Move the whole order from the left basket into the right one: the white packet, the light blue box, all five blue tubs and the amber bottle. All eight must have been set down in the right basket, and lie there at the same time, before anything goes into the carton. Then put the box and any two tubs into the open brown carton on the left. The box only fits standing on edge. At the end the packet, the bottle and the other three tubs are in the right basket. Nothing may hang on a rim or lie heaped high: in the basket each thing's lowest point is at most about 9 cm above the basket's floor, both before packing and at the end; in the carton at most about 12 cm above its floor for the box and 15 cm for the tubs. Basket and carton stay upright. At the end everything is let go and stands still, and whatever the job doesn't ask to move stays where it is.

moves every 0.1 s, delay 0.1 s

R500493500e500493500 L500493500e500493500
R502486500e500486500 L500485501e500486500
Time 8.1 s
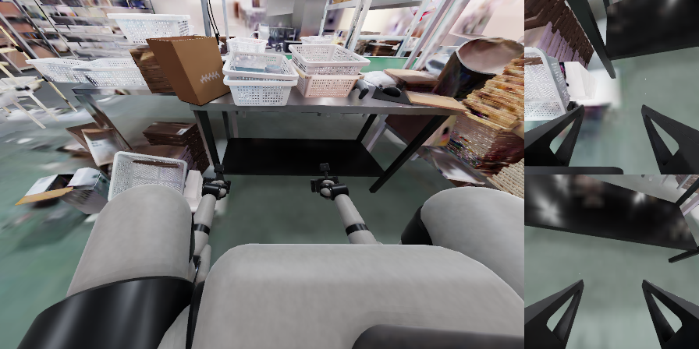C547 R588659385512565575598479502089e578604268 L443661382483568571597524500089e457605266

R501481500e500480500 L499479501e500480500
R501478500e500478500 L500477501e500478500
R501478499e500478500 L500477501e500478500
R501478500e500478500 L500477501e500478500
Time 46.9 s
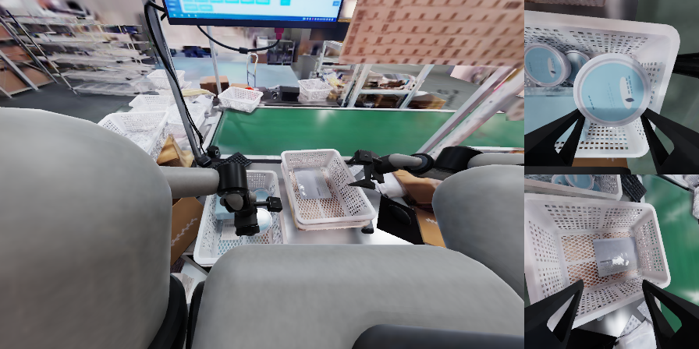C547 R595600353454581536517468593089e623519257 L495618310511599502512501401082e424536282

R557479515487510498500 L529466520501502499500e521479525
R544482513490508499500 L541479537504503499500
R537484512492506499500 L550488544504503499500
R524490508494504500500 L557495543502503499500
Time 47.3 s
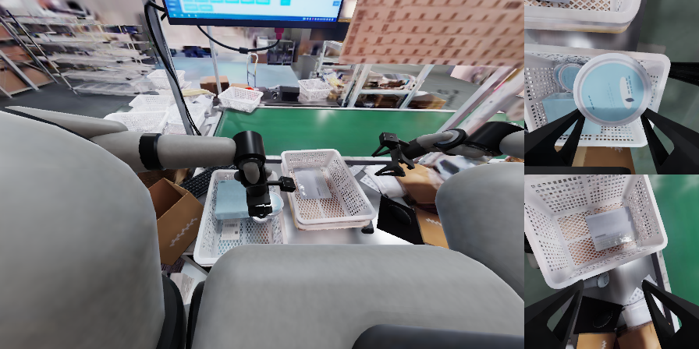C547 R616594358460587528529483594089e623520258 L507610324511599505511504401082e434532293

R517493506496503501500 L560495541500504499500e556497538
R508496502 L559493543501504499500e559488532
R504497502 L559491545503503499500
R501498500 L560495541502504499500
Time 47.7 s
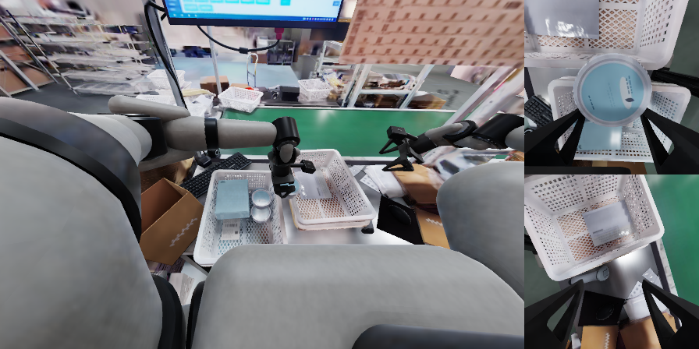C547 R620593359460588527532486594089e624523260 L527610343510599506510505401082e455534306

R501497500 L560499540501504499500
R501497500 L551509533501504499500
R501498500 L543520524501503499500
R501498501 L531538513
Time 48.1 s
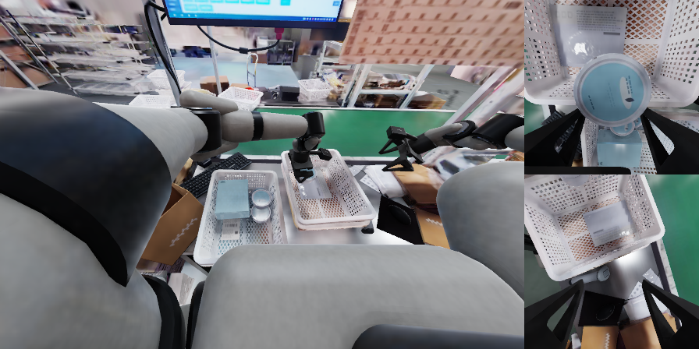C547 R620593359460588526531486594089e624523260 L545614361511599510509510401082e476536311

R501498500 L522551506
L515551497497502499500
L512544494498502499500
L511532494
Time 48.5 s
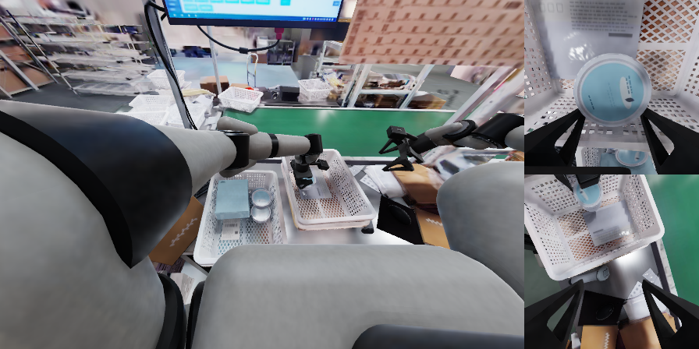C547 R620593359460588526531486594089e624523260 L548635364511599509508508401082e486546310

L510523496
L509516498
L508514498
L509505498
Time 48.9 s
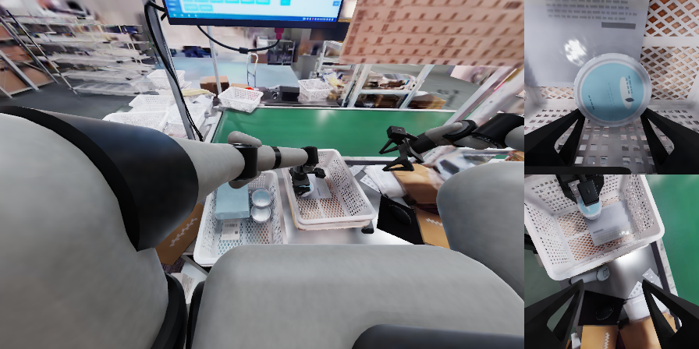C547 R620593359460588526531486594089e624523260 L548644364510599509508508401082e490551309

L509500497
L508496498
L507496499
L507496499
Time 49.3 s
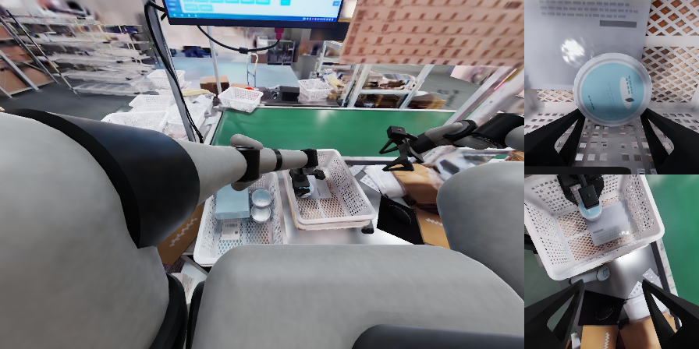C547 R620593359460588526531486594089e624523260 L549644364511599508508507401082e491552309

L507496499
L506496499
L504497499
L502498500
hold
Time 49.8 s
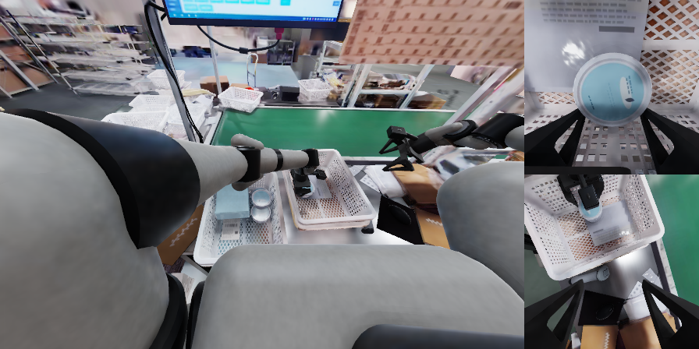C547 R620593359460588526531486594089e624523260 L550644363511599509507508401082e491552309

L501498499
hold
hold
hold
L499499500500500500514
